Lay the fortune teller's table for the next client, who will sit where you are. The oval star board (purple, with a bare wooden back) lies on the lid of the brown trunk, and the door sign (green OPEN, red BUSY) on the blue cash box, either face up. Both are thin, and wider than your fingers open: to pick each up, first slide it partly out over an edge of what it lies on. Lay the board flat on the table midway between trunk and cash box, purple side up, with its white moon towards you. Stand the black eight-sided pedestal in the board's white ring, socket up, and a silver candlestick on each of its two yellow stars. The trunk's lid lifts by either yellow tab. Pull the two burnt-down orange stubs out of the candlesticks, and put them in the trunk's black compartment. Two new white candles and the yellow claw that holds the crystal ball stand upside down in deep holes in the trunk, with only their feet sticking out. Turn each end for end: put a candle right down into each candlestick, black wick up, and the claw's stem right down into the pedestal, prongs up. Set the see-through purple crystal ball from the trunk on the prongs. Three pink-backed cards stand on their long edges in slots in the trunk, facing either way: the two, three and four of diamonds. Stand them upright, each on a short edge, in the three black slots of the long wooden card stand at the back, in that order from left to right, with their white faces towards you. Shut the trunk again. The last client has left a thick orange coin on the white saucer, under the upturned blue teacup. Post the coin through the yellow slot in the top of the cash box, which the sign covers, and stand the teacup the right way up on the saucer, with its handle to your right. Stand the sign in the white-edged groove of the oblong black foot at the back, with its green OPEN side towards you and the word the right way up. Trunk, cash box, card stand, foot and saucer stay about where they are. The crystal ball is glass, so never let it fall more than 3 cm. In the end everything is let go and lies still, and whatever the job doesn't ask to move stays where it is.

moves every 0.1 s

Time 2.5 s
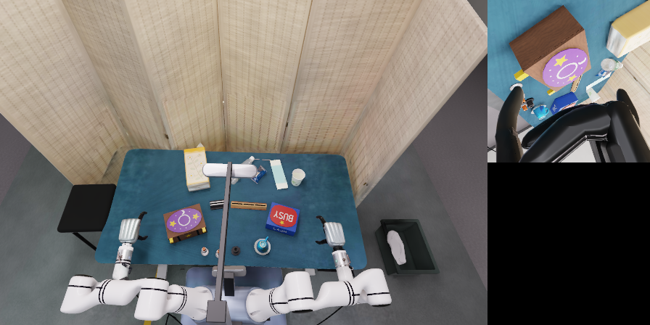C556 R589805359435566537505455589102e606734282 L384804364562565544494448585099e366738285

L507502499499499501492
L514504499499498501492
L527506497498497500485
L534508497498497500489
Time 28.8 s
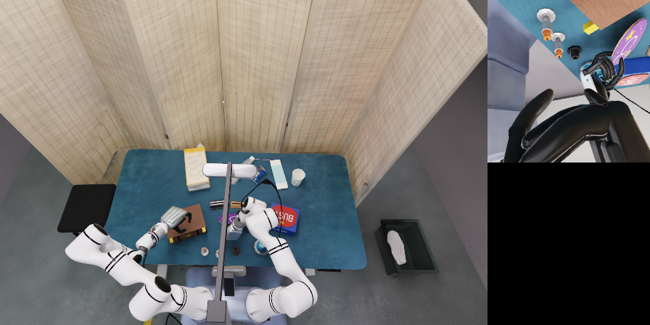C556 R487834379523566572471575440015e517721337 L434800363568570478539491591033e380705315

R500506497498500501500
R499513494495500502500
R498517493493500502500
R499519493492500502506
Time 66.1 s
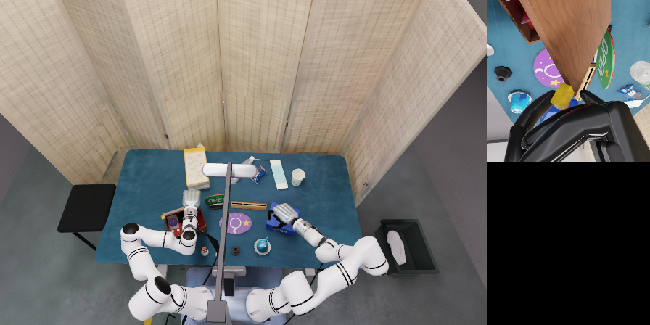C556 R534800366434570473455491589033e599712302 L444800391545589511490493599025e396743332

L489482533489483501500
L489484533490483500500
L489489532491484499500
L491494527492487499500
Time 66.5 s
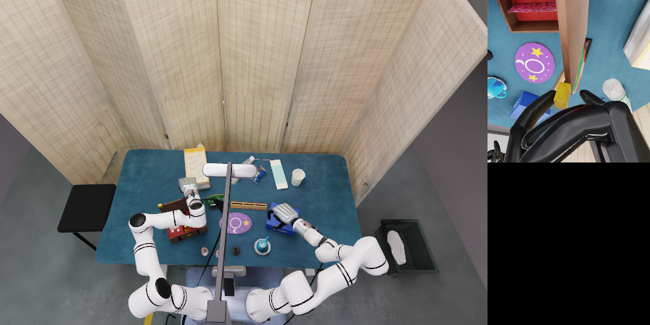C556 R534800366434570473455491589033e599712302 L438795403542591507468507594024e405735338

L493496522493490499500
L498498512496495499500
L499499509497495499505
L497501509496495500505
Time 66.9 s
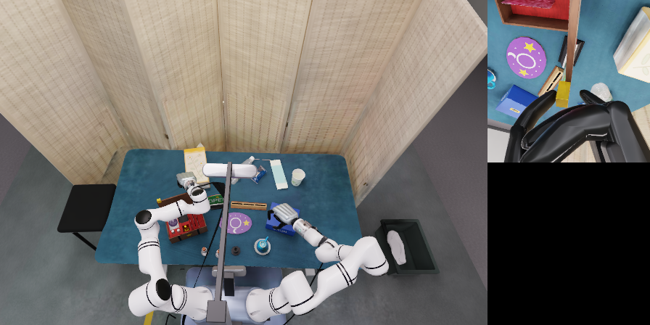C556 R534800366434570473455491589033e599712302 L436794409542591505459513590024e410733340

L497500511497495499500
L498501509497496499500
L499501507497497499500
L500501504
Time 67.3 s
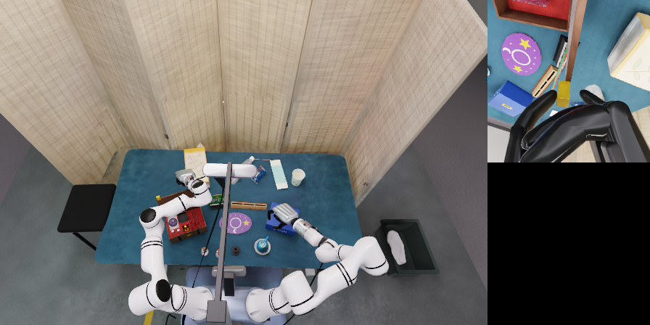C556 R534800366434570473455491589033e599712302 L435794412542591504455517587024e415732342

L500500504499498499500
L499501506498497500500
L499501507498497500500
L500501504
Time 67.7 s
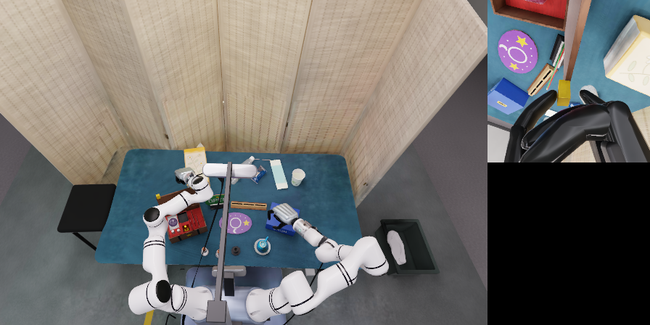C556 R534800366434570473455491589033e599712302 L434795414542591504452519585024e418732342

hold
hold
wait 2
L501498500499500500508
L500497500500500500508
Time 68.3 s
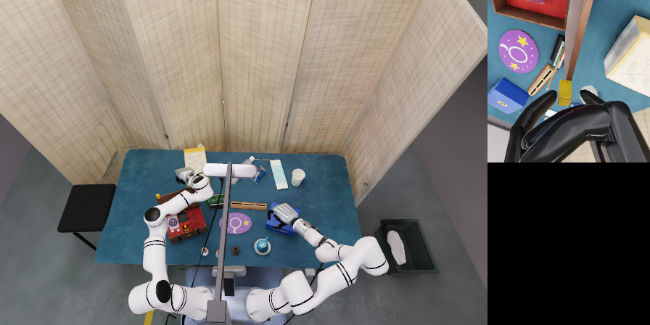C556 R534800366434570473455491589033e599712302 L434794414542591503452520585026e418731342

L499490501501500499512
L497483502501500500511
L494482497504500501496
L497484492507502501494
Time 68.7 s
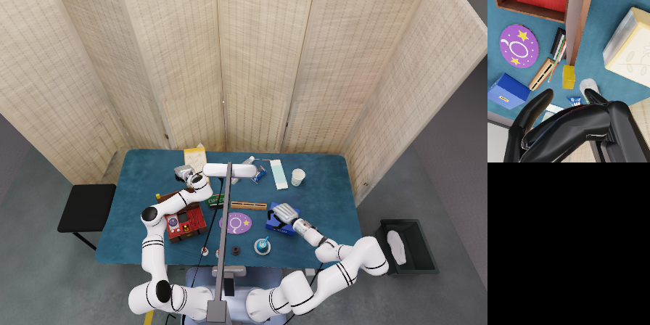C556 R534800366434570473455491589034e599712302 L435789414543590506453516587033e415730342

L496494483511505502495
L494500478515507504500
L494508474513511506495
L495509476512513507500
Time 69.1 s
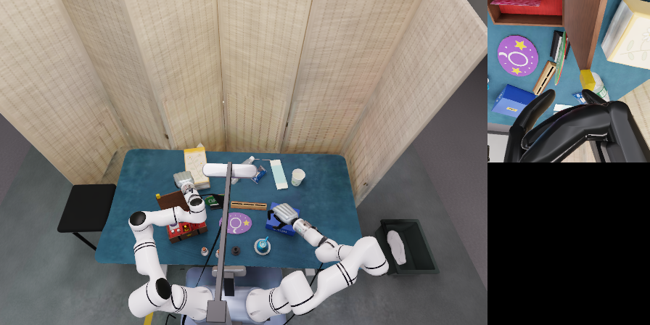C556 R534800366434570473455491589034e599712302 L434789406540590519463497593028e404733338

L494511478509514508500
L495513480507515508500
L496514484506516508495
L496515486504517509495
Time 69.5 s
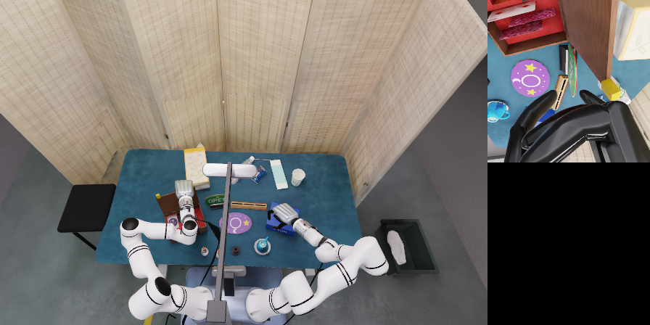C556 R534800366434570473455491589034e599712302 L434793399534592520486484598023e395737333

L496515488503517510500
L496515490502516510500
L496516492501517509500
L496516493501517509500
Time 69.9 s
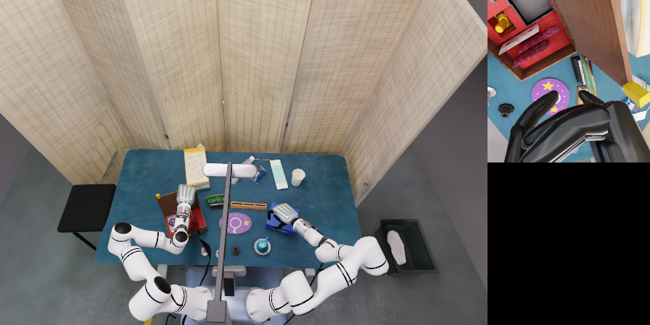C556 R534800366434570473455491589034e599712302 L433799396527595516512480597022e388736328

L495516494500517509494
L496517495500517509494
L494516497500517509500
L494518497500517509500
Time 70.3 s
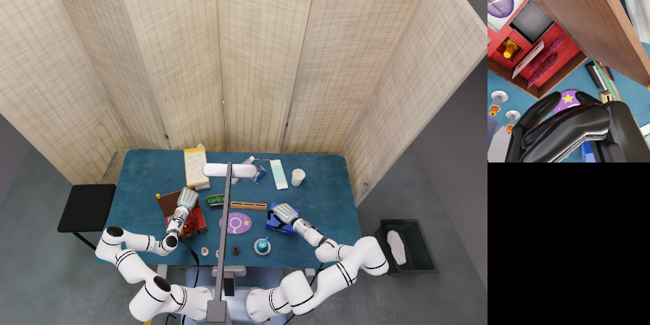C556 R534800366434570473455491589034e599712302 L433805394519598511539483591015e382733323

L494517498500517509500
L494518498500517509500
L494517500501517508500
L494518500501517508500
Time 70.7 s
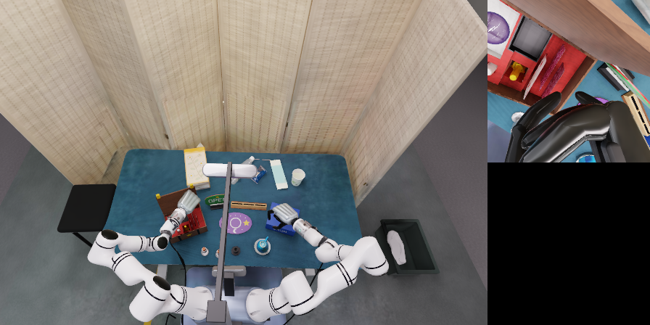C556 R534800366434570473455491589034e599712302 L433812394511599508561487578015e379731319

L493519501501518508500
L494519501501518508500
L492520502502518508500
L495520502502519506500
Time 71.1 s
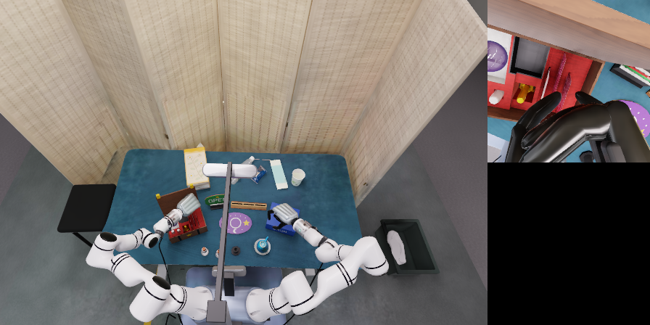C556 R534800366434570473455491589034e599712302 L432819394506600507580491560015e379733318

L494520504503519507500
L497517505504519506500
L499511503503512504500
L500510501502507503500
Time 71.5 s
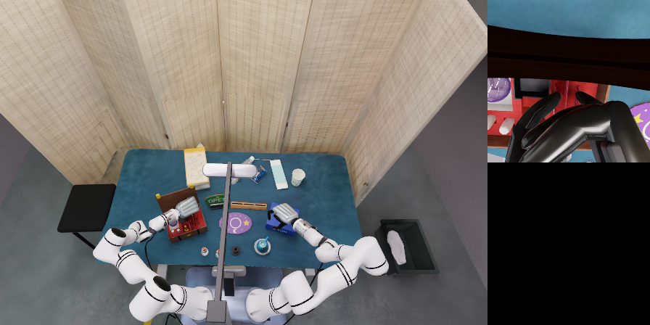C556 R534800366434570473455491589034e599712302 L430825396501600510590495542015e383736323

L501510500501505501500
L500511500501505501500
L500509500500504500500
L501506500
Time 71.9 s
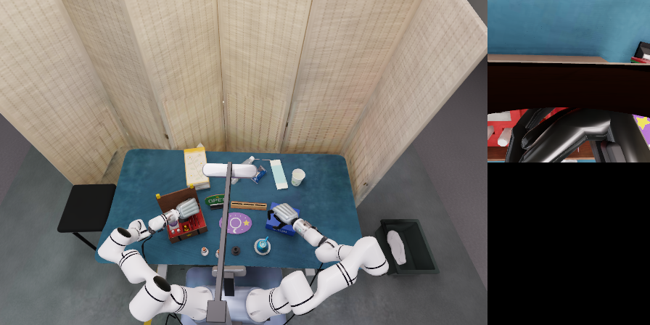C556 R534800366434570473455491589034e599712302 L430829396501599510593495537015e385740325

L500506500501502501500
L501507499
L500508499
L500505499
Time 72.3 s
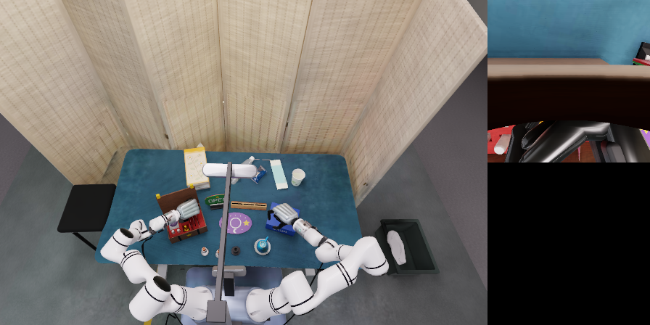C556 R534800366434570473455491589034e599712302 L430831397500599511593496536015e386742325

L500503498
L500501498
hold
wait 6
L499503500
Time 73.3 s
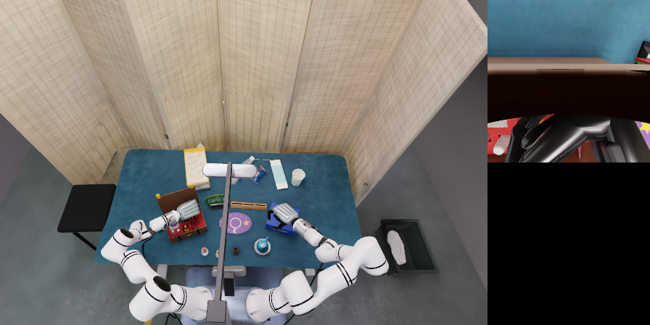C556 R534800366434570473455491589034e599712302 L430831396500599511593496536015e387743325

L499505500
L499507500
L500508500
L500508500
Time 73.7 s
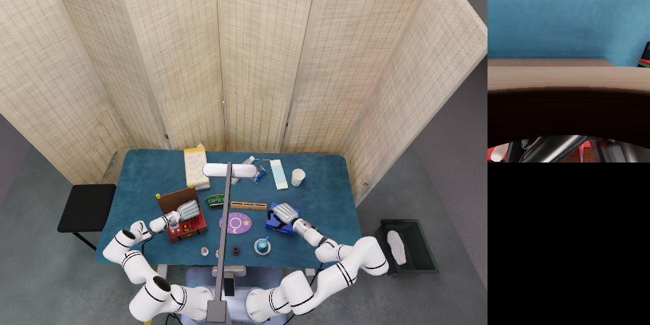C556 R534800366434570473455491589034e599712302 L430834396500599511593496536015e388745325

L500507500
L500506500
L500507500
L500504500499500500487
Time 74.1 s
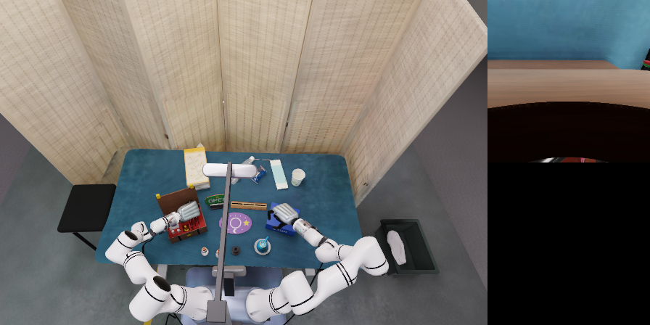C556 R534800366434570473455491589034e599712302 L430836396500599511593496536008e389748325

L500502500499500500487
hold
hold
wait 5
R498500498501499498493 L500496501
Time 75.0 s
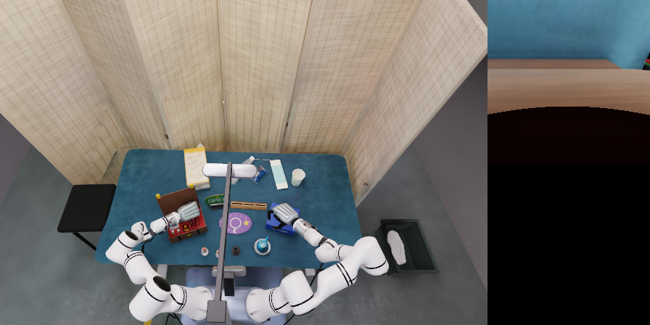C556 R534800366435571473454491588034e599712302 L430837396500600510593496536001e389747325

R497500496503497496493 L500492500
R494500491506494493500 L500483500
R493501488509491490500 L500476500
R492501485509489490500 L502470500
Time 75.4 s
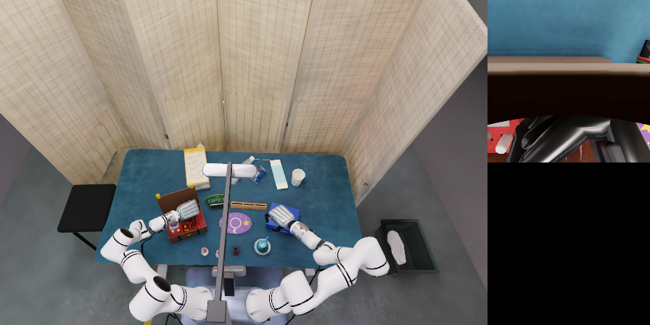C556 R532801362447581475444488582033e599712301 L430830396500600510593497536001e386740325

R492502484509489490500 L504467498499501500500
R492502484510489491500 L516471493495502501500
R492502485510489492500 L525478489492502502500
R495502490506492494500 L522486490494502501500
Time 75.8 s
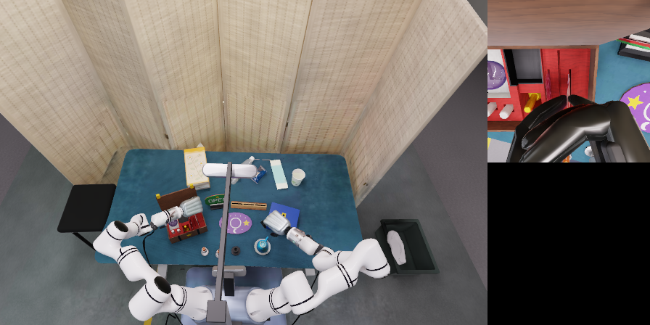C556 R529802357462590480430486570033e600713300 L437820393498600503594500533001e386727327

R494501491505493496496 L522493490494502502500
R495501491507492495500 L527497486491502503500
R493501489507491495500 L536496483490503502500
R496501492504495497500 L522497490494502501500
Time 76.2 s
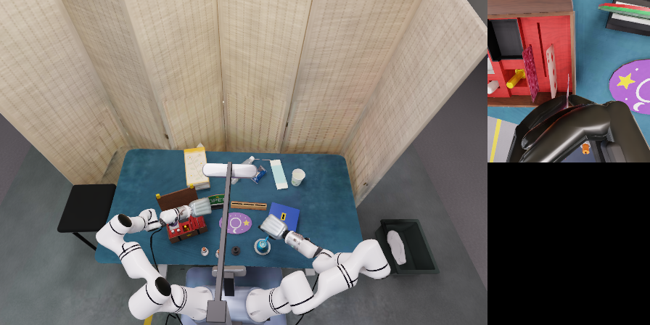C556 R527802354470594485422485561028e600713300 L447819388496600492595507530001e391720331

R496501492504495497500 L522498489494501501500
R495501491506492496500 L527498486491501502500
R493501489507491496500 L536496483490503501500
R496501493505494497500 L522497490495502501500
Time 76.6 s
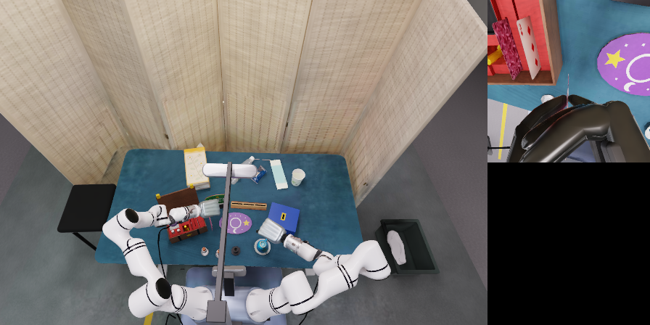C556 R526802350477597490416485551028e601714299 L458817384494598481595512528001e398716334

R497501493505495498500 L521499489494502501500
R495501492507492497500 L527499485491501501500
R495502489507491496500 L536497483492503501500
R497501494505494497500 L522499488494502501500
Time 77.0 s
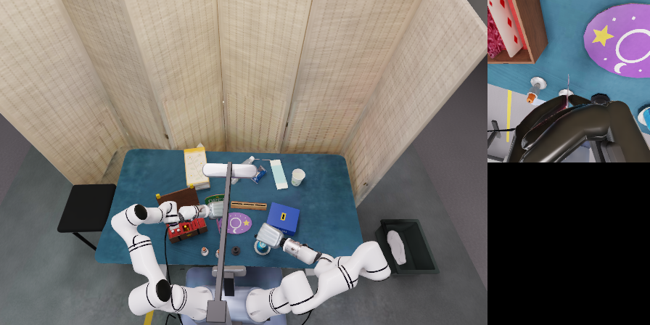C556 R524803347482598497410485541028e601715299 L468817379492595471596515525001e405713337

R496501494505494498500 L522500488494502500500
R495501492507492497500 L527499486493502500500
R495502490508491497500 L535498482492503500500
R497501493505495498500 L522499489495502500500
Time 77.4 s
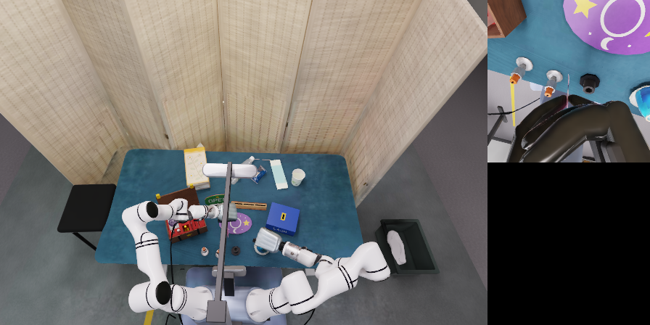C556 R523803344486599504406485530028e602717299 L479816374492592462596517522001e415711340

R497501493505494498500 L521500490495502500500
R496501492507492498500 L526499486492502499500
R495502491509491498500 L535497482492504498500
R496501494506494499500 L522499489496503500500
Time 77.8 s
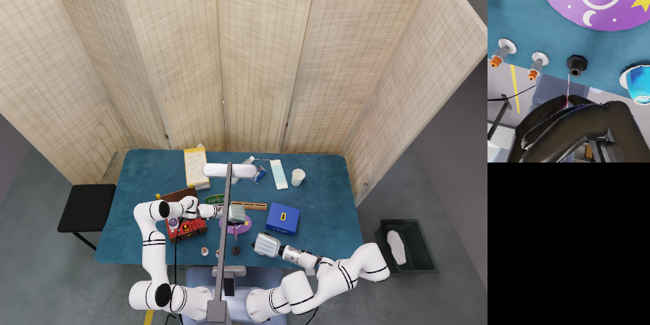C556 R521804342488598513403485519028e602719299 L489815369492588453597518518001e424710341

R497501493505494499500 L521500489496502500500
R496501492508492499500 L527499486493501499500
R495501490509491499500 L534499482492503498500
R496501494505494499500 L522499488496503498500
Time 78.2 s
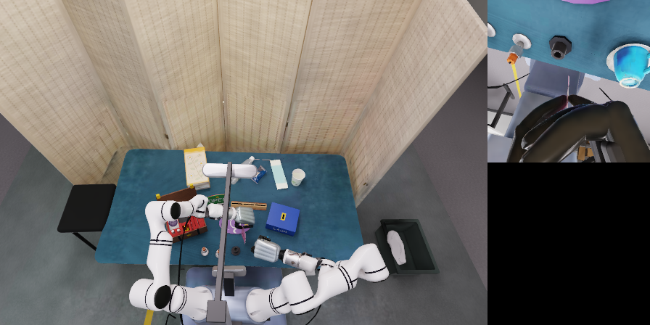C556 R520804339487597521401486507028e602721299 L500815365493584446597517515001e433711341

R497501494505494499500 L519500489497503498500
R496501493507493500500 L521500488495501498500
R496501493507494500500 L523499487495502498500
R497501494506495500500 L518499489496502499500
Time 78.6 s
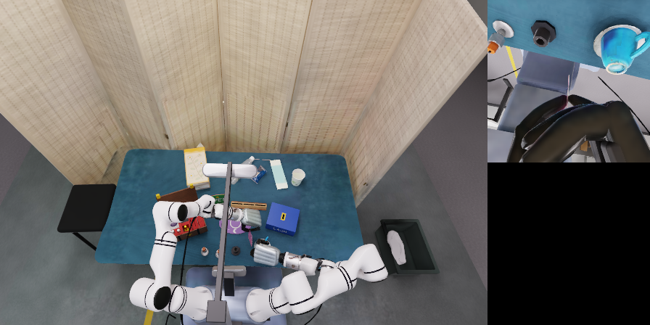C556 R519804336486595529401486497028e603723299 L508814361494581441598516512001e438712341

R498501496504496500500 L512500493497502499500
R498502497504496500500 L510500493497502499500
R497502499504496500500 L508501494
R497503499504496500500 L508500494
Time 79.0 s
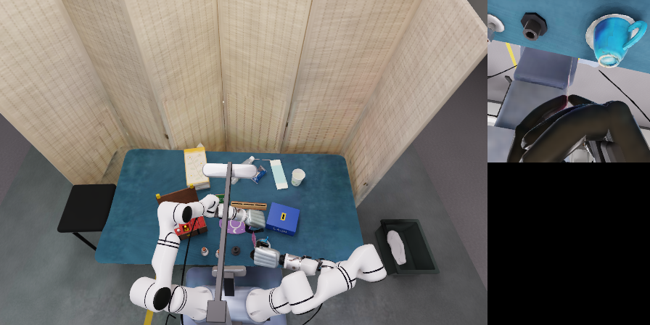C556 R518805336485593533401487491028e603725300 L512814359494579439598515510001e442714341

R497502499504497500500 L507500494498501499500
R497502499503497500500 L507499495
R497503502 L504500496
R498504504501498500500 L501500498
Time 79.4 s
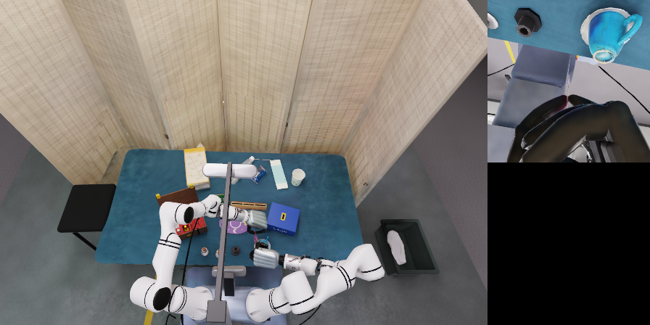C556 R517806336484592536402487488028e602727301 L514814358494579438598514509001e443714341

R498503503
R499501501
L500501497
L500501498
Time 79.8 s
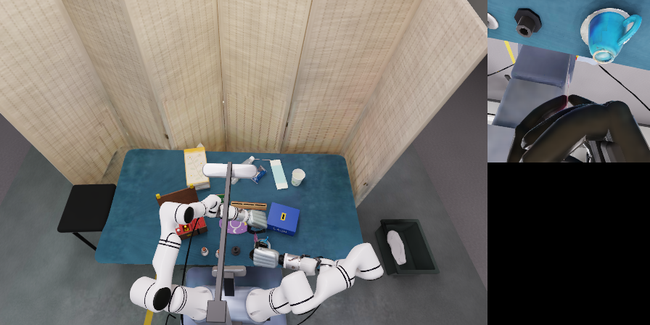C556 R517807337483592536402487487028e602728301 L514814358494579438598514509001e443714341

L500500498
hold
hold
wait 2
R499500501501500499500
